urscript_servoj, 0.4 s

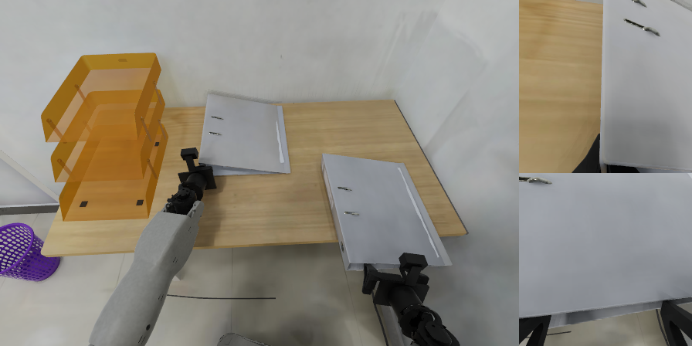R joints 29 -30 16 126 -33 -30 -22, 401 -171 32, 81 18 -57, 17 -98 -7, 87. L joints -12 18 4 -102 34 23 -20, 576 394 25, 88 22 -42, 31 -94 14, 3. Torso joints -362. Base. Head 16 55. Camera 139 73 694, 56 17 -81, 28 -96 -1
servoj([0.5084, -0.5214, 0.2725, 2.2065, -0.5692, -0.5234, -0.3865]) # right
rq_move(9) # right
servoj([-0.2047, 0.3144, 0.0642, -1.7878, 0.5950, 0.3970, -0.3466]) # left
rq_move(246) # left
set_torso([-0.362])
set_base([0.000, 0.000, 0.0000])
set_head([0.2739, 0.9547])

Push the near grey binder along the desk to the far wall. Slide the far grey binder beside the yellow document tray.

servoj([0.5031, -0.5214, 0.2692, 2.2080, -0.5741, -0.5305, -0.3869]) # right
rq_move(5) # right
servoj([-0.2144, 0.3209, 0.0790, -1.7945, 0.5989, 0.3994, -0.3492]) # left
rq_move(255) # left
set_base([0.000, 0.000, -0.0003])
